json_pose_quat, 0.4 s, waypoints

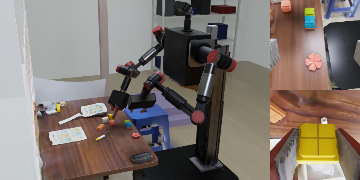R 484 -4 101, 52 29 -81, -31 94 14, 31. L 369 140 183, -7 -68 -73, -100 10 0, 69. Camera 946 1676 904, -32 -88 -34, -94 34 0
{"right": {"position": [0.484, -0.004, 0.101], "rotation": [0.291, -0.131, 0.941, 0.114], "gripper": 0.031}, "left": {"position": [0.369, 0.140, 0.183], "rotation": [0.270, 0.624, -0.690, 0.246], "gripper": 0.069}}

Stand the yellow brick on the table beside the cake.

{"right": {"position": [0.448, 0.019, 0.094], "rotation": [0.156, 0.119, 0.952, 0.236], "gripper": 0.020}, "left": {"rotation": [0.269, 0.625, -0.690, 0.246]}}
